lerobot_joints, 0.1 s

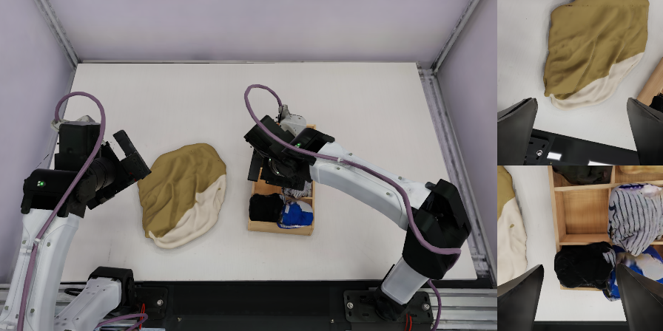R joints 50 95 80 -52 19 55, 260 -37 137, 49 7 -87, -12 -98 -15, 69. L joints -5 52 64 -63 -5 -37, 214 278 221, 64 3 -77, 43 -84 32, 86. Camera -171 13 947, 50 1 -87, 2 -100 0
{"right_j1.pos": 49.9, "right_j2.pos": 95.0, "right_j3.pos": 79.9, "right_j4.pos": -51.9, "right_j5.pos": 18.8, "right_j6.pos": 55.3, "right_grip.pos": 79, "left_j1.pos": -5.1, "left_j2.pos": 51.7, "left_j3.pos": 63.8, "left_j4.pos": -63.0, "left_j5.pos": -4.7, "left_j6.pos": -36.6, "left_grip.pos": 99}

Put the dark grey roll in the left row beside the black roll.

{"right_j1.pos": 44.9, "right_j2.pos": 101.3, "right_j3.pos": 87.0, "right_j4.pos": -50.9, "right_j5.pos": 16.9, "right_j6.pos": 48.0, "right_grip.pos": 80, "left_j1.pos": -5.1, "left_j2.pos": 51.7, "left_j3.pos": 63.8, "left_j4.pos": -63.0, "left_j5.pos": -4.7, "left_j6.pos": -36.6, "left_grip.pos": 100}
